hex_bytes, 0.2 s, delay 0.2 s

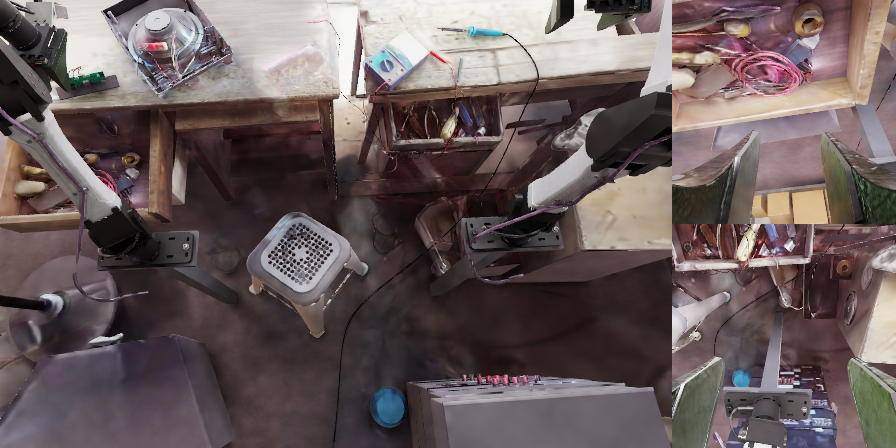R 408 516 549, -4 88 46, 100 1 7, 87. L -611 684 565, 7 100 2, 99 -7 -9, 42. Camera 826, -1 94 33, 100 1 0

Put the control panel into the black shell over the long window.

8008008008008008000008617078637C2997B69821
